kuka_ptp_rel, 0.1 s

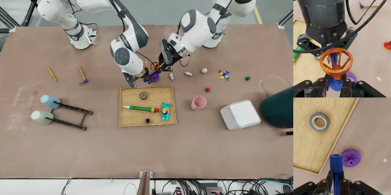R joints 60 29 -15 -99 38 126 84, 404 30 151, -23 32 -92, -85 -52 3, 14. L joints -45 -1 -4 -138 -60 157 76, 377 84 214, 7 -57 -82, -95 -28 12, 21. Camera 829 28 933, -34 -2 -94, 0 100 -2

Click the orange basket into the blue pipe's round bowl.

R: GRIP(0.0)
L: GRIP(0.1)
